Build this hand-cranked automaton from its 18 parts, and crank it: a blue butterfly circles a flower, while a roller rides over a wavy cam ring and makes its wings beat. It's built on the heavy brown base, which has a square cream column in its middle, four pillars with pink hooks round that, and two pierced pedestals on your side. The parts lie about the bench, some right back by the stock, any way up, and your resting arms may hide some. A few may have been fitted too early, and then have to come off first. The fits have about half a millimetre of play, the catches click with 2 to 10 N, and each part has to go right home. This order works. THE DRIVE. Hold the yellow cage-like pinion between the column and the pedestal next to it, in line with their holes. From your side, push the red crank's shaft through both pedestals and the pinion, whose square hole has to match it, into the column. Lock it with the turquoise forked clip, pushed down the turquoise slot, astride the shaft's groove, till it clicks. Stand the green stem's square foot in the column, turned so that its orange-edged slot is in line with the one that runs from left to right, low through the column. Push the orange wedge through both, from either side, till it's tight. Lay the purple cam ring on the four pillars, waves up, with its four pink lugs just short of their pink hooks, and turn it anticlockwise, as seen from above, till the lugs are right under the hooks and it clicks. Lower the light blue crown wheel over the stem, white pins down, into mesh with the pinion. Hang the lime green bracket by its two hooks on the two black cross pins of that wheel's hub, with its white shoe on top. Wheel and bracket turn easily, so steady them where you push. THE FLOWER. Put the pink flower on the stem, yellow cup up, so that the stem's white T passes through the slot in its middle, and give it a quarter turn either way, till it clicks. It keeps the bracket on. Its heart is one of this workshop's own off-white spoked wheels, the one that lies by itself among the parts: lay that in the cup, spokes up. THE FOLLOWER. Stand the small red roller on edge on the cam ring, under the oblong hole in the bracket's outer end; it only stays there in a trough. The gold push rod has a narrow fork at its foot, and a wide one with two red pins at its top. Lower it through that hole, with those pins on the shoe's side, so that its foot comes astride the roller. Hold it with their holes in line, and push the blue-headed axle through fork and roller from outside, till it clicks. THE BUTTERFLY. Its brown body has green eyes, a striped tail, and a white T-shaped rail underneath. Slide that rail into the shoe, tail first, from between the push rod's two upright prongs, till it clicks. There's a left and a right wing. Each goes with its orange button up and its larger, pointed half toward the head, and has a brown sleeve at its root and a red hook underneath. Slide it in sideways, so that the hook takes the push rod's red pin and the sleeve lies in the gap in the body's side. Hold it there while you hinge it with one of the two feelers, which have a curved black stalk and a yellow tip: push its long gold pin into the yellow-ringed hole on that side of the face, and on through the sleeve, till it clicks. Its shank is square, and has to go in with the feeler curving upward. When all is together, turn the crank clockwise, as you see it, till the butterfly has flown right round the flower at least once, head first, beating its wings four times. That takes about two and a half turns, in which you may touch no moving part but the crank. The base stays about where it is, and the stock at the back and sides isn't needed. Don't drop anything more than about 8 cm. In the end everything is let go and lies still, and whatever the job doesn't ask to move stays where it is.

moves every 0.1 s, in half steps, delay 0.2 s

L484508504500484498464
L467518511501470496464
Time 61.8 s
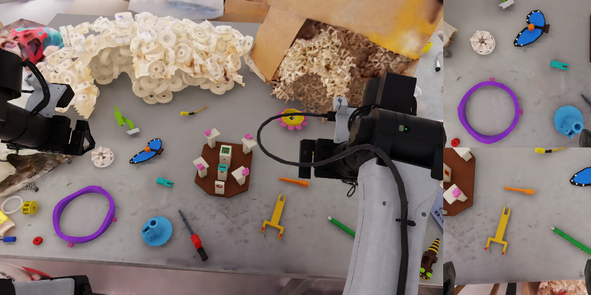C553 R553616329503589546599502490098 L421615344508589545599498486098

L437548511497444492480
L413570510494424489500
L394588507492406487500
L384594508494398489500
L378598507495392491500
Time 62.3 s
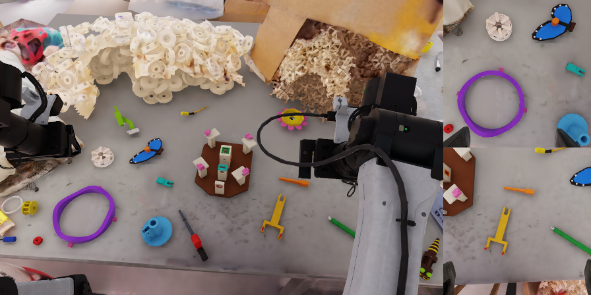C553 R553616329503589546599502490098 L412626345501592539599493513062

L376602509495392491500
L374610509495390493500
L374612505495390495500
L375612501494390497500
L375610499494390499500
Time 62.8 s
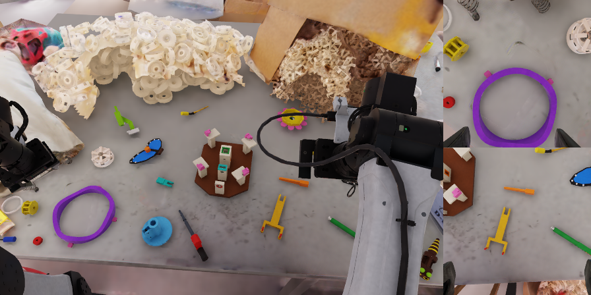C553 R553616329503589546599502490098 L390648343487596524569491572062

L384606496494400501500
L394600492492408503500
L426576490492434501500
L452554488492456499500
L473522496496474503500
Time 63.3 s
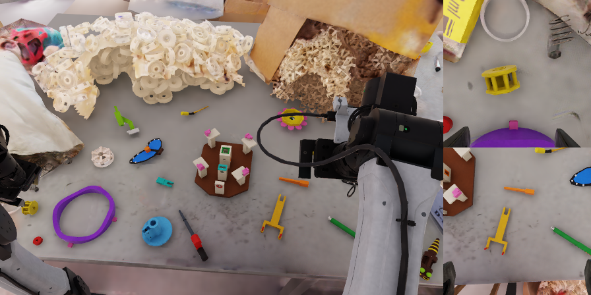C553 R553616329503589546599502490098 L369671342482598505515498599062

L482502498499486504500
L486494500499490504500
L488494500499494504500
L488494498497494505500
L489496495496496503500
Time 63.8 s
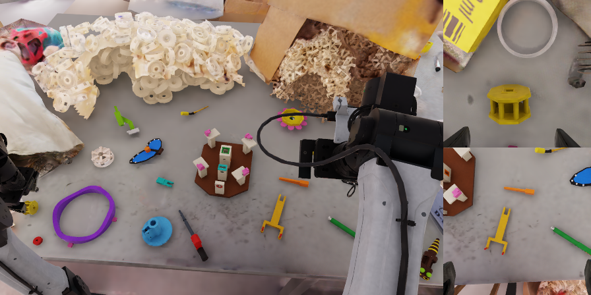C553 R553616329503589546599502490098 L366677341483599501502500600062

L491498495
L497500492
L499502494
L501500496
hold
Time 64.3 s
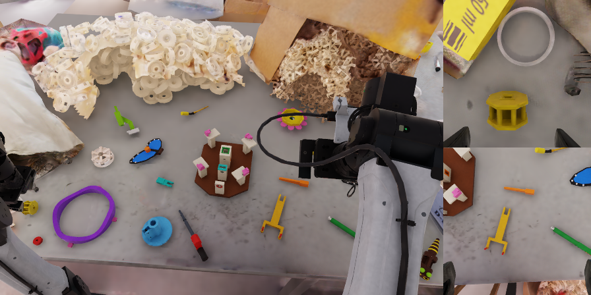C553 R553616329503589546599502490098 L364676342481598500500500600062

hold
hold
hold
hold
L501514506504504497500
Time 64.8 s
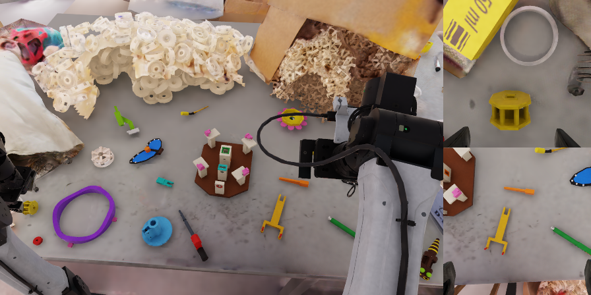C553 R553616329503589546599502490098 L364676341481598499500501600062

L501530510507506495500
L501542508507506493500
L503550504505506493500
L504548501503506494500
L505540503503506495500
L505530503503506495500
L506528501501504496500
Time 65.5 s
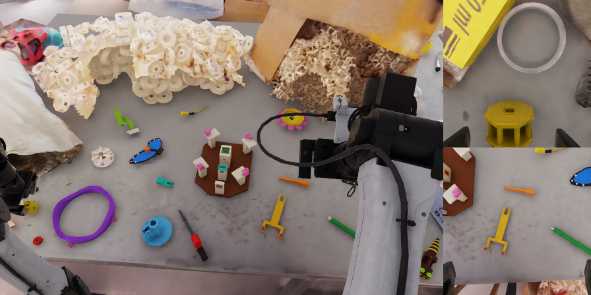C553 R553616329503589546599502490098 L363681341483599500500500600062

L506528497
L507530491497502496500
L507530489
L507524493
L507520495
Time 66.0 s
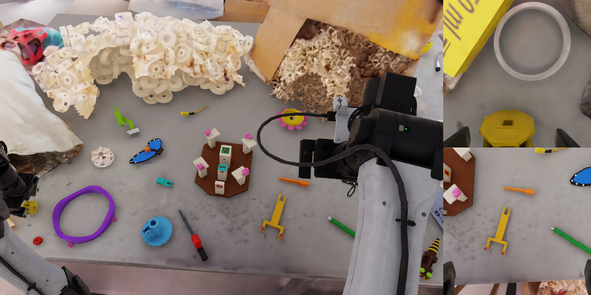C553 R553616329503589546599502490098 L363685341483599500500500600062

L507516495
L507516495
L509516495
L509516495
L507512495
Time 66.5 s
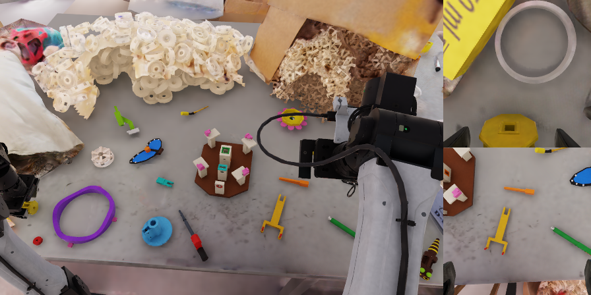C553 R553616329503589546599502490098 L362686341484599500500500600062

L504506499
L503502504
hold
hold
hold
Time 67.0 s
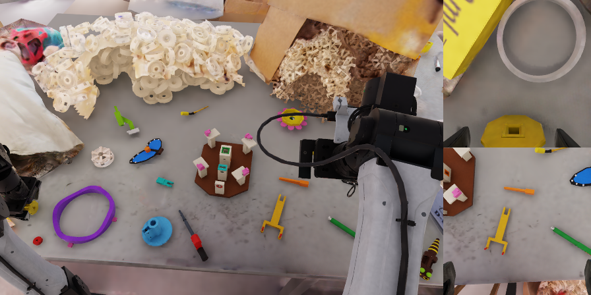C553 R553616329503589546599502490098 L363687340484599500501500600062

L502502500500498500491
L502500500500498500491
L502500500500498500482
L500500500500500500482
L500500500500500500482
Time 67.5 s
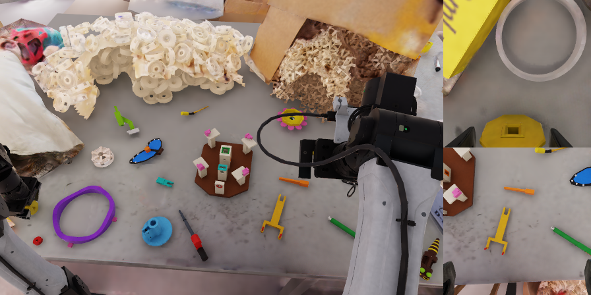C553 R553616329503589546599502490098 L363687340485599500501500600051

L500500500500500500482
L500500500500500500482
L500500500500500500491
L500500500500500500491
L500500500500500500491
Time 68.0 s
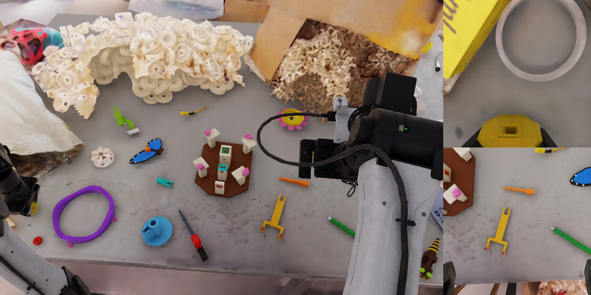C553 R553616329503589546599502490098 L363687340485599500501500600037

hold
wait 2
R495504505504500497460 L505484493496500499490
R491508509509500495460 L512466486493500495490
R466530503513494492464 L505454493498498498490
R443540496519488489485 L495440505503498504490
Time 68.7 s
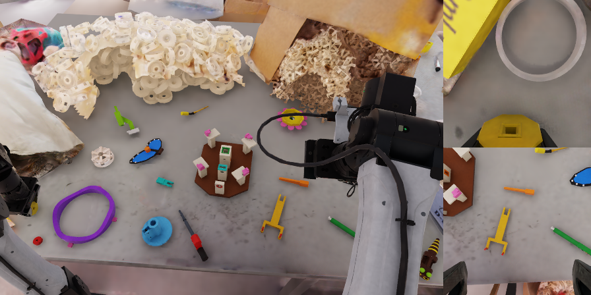C553 R553617329503589546599502490070 L364687340485599499501501600037

R417554485523484491492 L488446514507498507490
R407560487527482492500 L488452514507498507490
R401568487527482494500 L491460509507498505490
R400570492530484498500 L493464507507498505490
R398568494531486504500 L491466507507498505490
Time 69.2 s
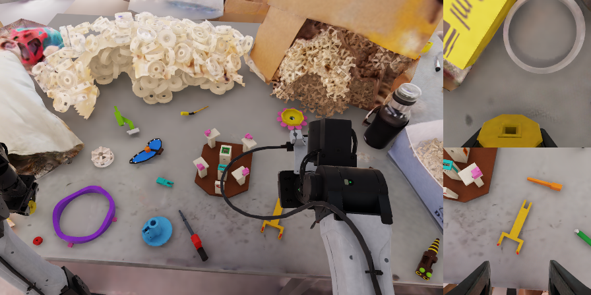C553 R537632324499586551600497505045 L364684339487599497501503600037

R396564496533486508500 L491466509507500507490
R393560499536486513500 L493468509507500505490
R387558499537486517500 L495478507505500503490
R383558498536484523500 L496492501
R376558497534482528500
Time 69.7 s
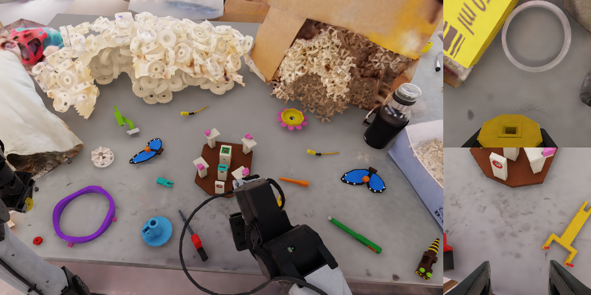C553 R514652316487580558596495528045 L363680340484599500501500600037

R386554493528484528500 L502504498
R394552490524484527500 L502504500
R424538492517488518500 L502504500
R450534491509490509500 L500504500
R474508502507498509500 L500504498
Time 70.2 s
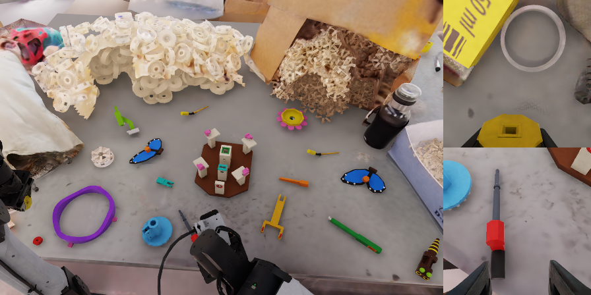C553 R493672309469573561588499547045 L363679340484599500501500600037

R483490508510502511500 L500504500
R489486512507504509500 L500504500
R493488509507502505500 L500504500
R497492506505502503500 L502504500
R499494506 L502504500
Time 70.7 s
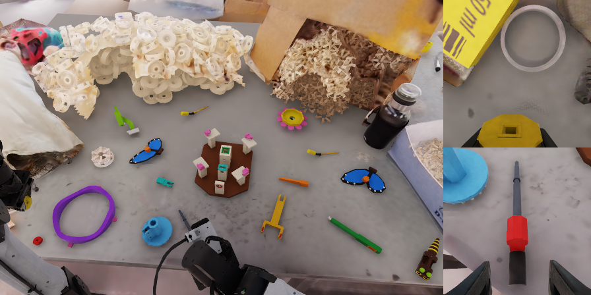C553 R489676308465572560586500550044 L363679340484599500501500600037

R499494504 L502504500
R501496504 L502504498
L502504498
L502504498
L502504498
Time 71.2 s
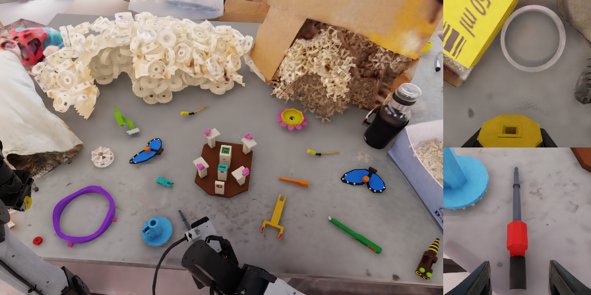C553 R488675309465570562587500550044 L363679340484599500501500600037

L502504498
L502504498
L502504498
L502504498
L502504498
L502504498
L502504498
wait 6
R483502510503496504500
R469504522505494509500
R468504520505494509500
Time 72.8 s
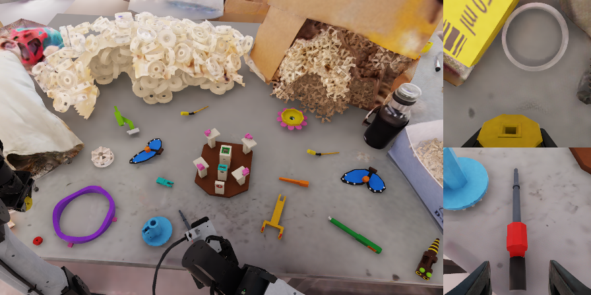C553 R488675309464570562587500550044 L363680340485599500501500600037

R471510522503494508500
R473508522503494508500
R475514524503494506500
R478514517503494504500
R482510513503494504500
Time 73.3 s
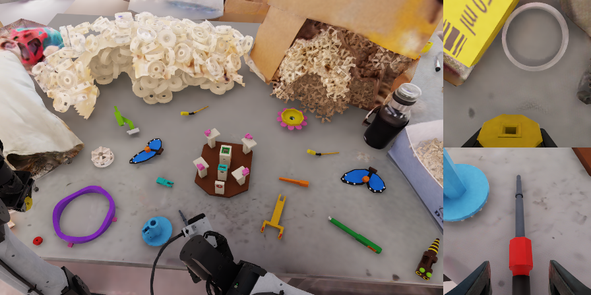C553 R485678312463568563587501550044 L363680340485599500501500600037

R487508510500496502500
R493510507498498500500
R497516506498500498500
R497518506497500496500
R497514505
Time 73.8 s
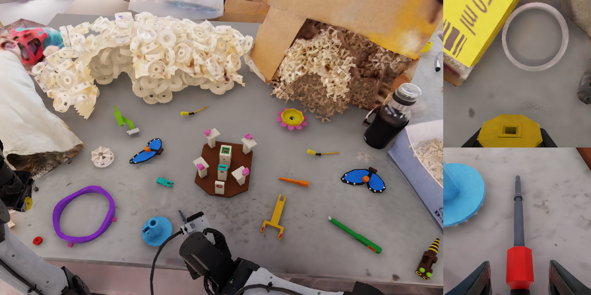C553 R484681315463568563587501550044 L363680340485599500501500600037

R497506505
R497500505
R496500503
R496502503
R496502503
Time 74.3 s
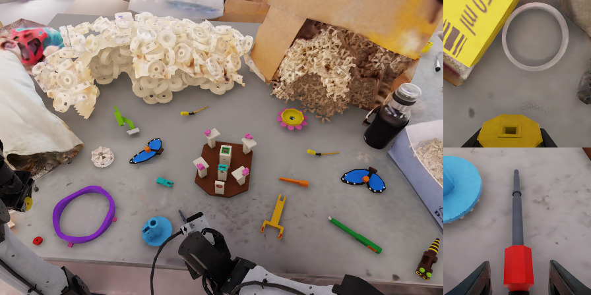C553 R484682315465570562587500549044 L363680340485599500501500600037

R496502503
hold
hold
hold
R498498500498500502491
R498498500498500502491
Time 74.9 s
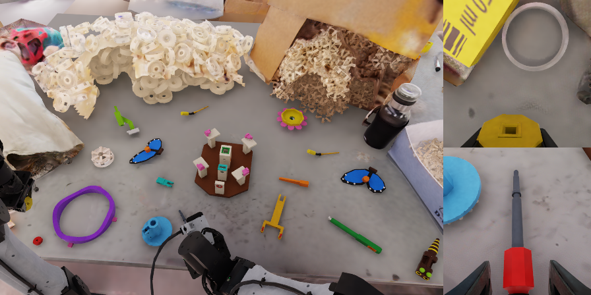C553 R484683315465570563587500549044 L363680340485599500501500600038

R498498500498500502482
R498498498500500500482
R498498500500500500482
R498498500500500500486
R500498500500500500486
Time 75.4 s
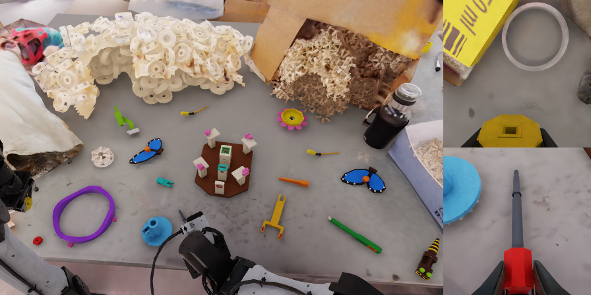C553 R484683315464570562587500550020 L363680340485599500501500600038

R498498500500500500491
R498498500500500500491
R498498500500500500491
hold
hold
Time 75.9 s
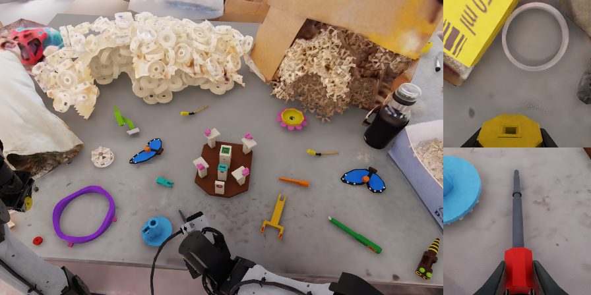C553 R484683315464570562587500550019 L363680340485599500501500600038

hold
R508496497497502496490 L518494502498506500490
R515496494495504493490 L539490503498512498490
R528480498497518492490 L574474506498524498490
R537466503499534494490 L603452514498536500490
R544458512508558499490 L624430521503544504490
R551460515516574502490 L633422526506548503490
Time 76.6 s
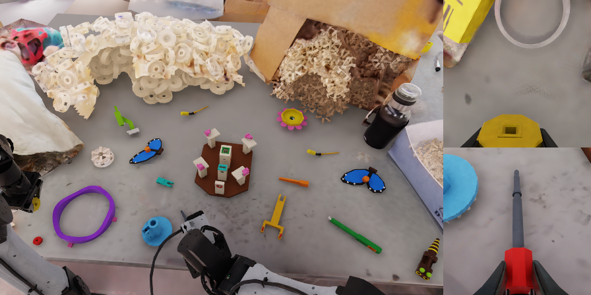C553 R485682315467572561587499549019 L368681340487599498505503600038

R556474514529586506490 L638436523505550503490
R562484514538592509490 L640450521505548503490
R555492515544580510490 L644462523503550504490
R545486520550568513490 L643468525505548503490
R538486527544548510490 L641470527505548503490
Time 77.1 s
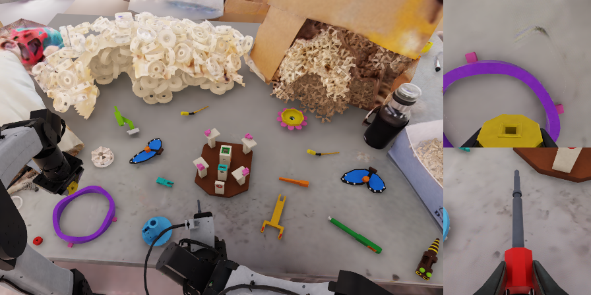C553 R489676316490566575599499515019 L397671348486599506541501591038

R532488530535534507490 L640466533506550503490
R524488527523518503490 L639464539508552503490
R523498517512510496490 L641468543508554503490
R524502511507506493490 L643474539505556503490
R525504505507504491490 L645474539505558503490
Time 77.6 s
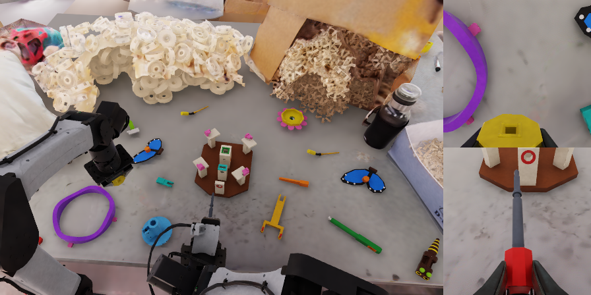C553 R492677319508551585599503489019 L432667353490599512576500565038

R522504501505504489490 L647474538504558501490
R524504501505504489490 L646474536504560501490
R524504501505504489490 L646474532502560502490
R524504501505504489490 L646474530500560502490
R522504499505504489490 L641474527500558500490
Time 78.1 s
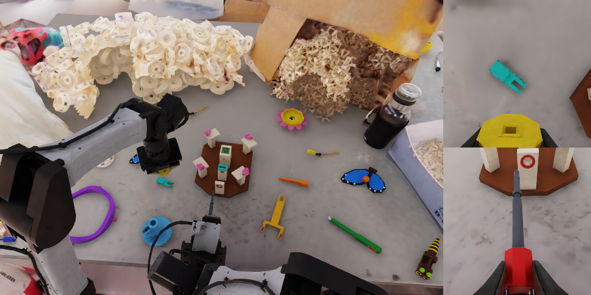C553 R492677320508551586599505488019 L464665360495599516595500530038

R516502500503502492490 L635476526500556500490
R508500501 L618480522502550500490
R504500499 L606482524502544500490
L580494521504532497490
L560502522504522497490
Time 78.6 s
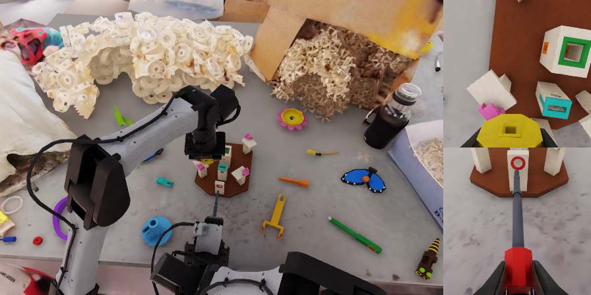C553 R495677320511549587599500487019 L493662367502598518600499494038

L531516518504512497490
L521520523505506495490
L506516517505502495490
L501512510502502498490
L499504508
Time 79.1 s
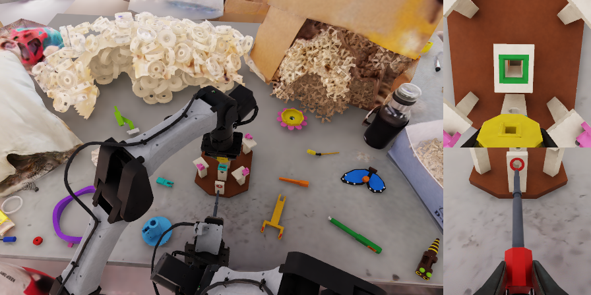C553 R495677320511548587599500487019 L503665370504598518599499483038

L502492512
L502492512505500495490
L502492512505500495490
L504492512
L504486514505500495490
